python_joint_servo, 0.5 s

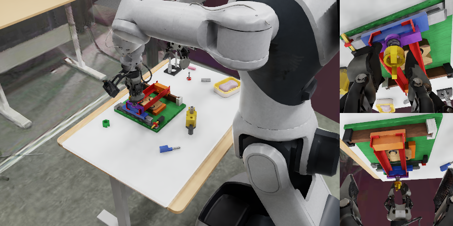R joints 33 -100 -101 -88 -164 29 27, 436 -152 165, 5 37 -93, -99 15 1, 108. L joints -7 -86 44 -59 -150 44 25, 472 79 114, 1 -1 -100, 93 -37 2, 28. Camera -219 846 883, 43 -64 -64, -83 -56 0
right.servo_j([0.571, -1.748, -1.763, -1.535, -2.858, 0.503, 0.477])
right.gripper.move(0.108)
left.servo_j([-0.119, -1.492, 0.764, -1.038, -2.609, 0.761, 0.441])
left.gripper.move(0.028)

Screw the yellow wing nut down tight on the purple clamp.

right.gripper.move(0.109)
left.servo_j([-0.097, -1.502, 0.768, -1.016, -2.597, 0.757, 0.431])
left.gripper.move(0.000)
